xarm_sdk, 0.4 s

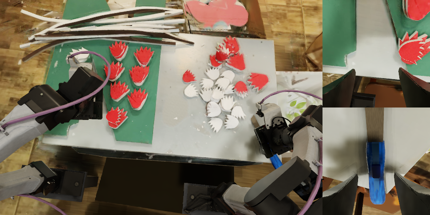R 190 -444 18, 14 9 -99, 48 -88 -1, 56. L 228 169 127, 41 12 -90, 10 -99 -8, 67. Camera 51 -84 840, 28 3 -96, 11 -99 0
right.set_servo_cartesian([189.7, -444.3, 18.2, -179.5, -9.4, 28.6])
right.set_gripper_position(552)
left.set_servo_cartesian([228.1, 168.6, 126.9, -174.8, -25.0, 3.5])
left.set_gripper_position(657)

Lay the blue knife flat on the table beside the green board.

right.set_servo_cartesian([189.6, -444.2, 18.2, -179.5, -9.4, 28.6])
right.set_gripper_position(553)
left.set_servo_cartesian([231.2, 168.2, 143.0, -177.4, -26.3, 4.2])
left.set_gripper_position(663)
